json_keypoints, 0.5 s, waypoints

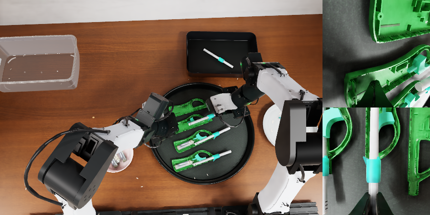R 331 -180 51, -9 44 -90, 95 30 5, 8. L 290 -30 19, 18 -58 -80, 25 -76 60, 0. Camera 21 28 897, 37 -1 -93, -4 -100 0
{"right": {"points": [341.7, -232.2, 158.3, 318.1, -184.0, 50.1, 344.4, -175.7, 51.6]}, "left": {"points": [268.6, 39.6, 114.8, 292.2, -37.4, 25.3, 287.2, -22.2, 13.2]}}

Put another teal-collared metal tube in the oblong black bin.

{"right": {"points": [431.0, -289.6, 197.3, 448.2, -235.5, 91.0, 469.5, -241.8, 93.6]}, "left": {"points": [267.7, 39.8, 113.1, 291.5, -35.4, 22.1, 286.4, -20.1, 10.3]}}
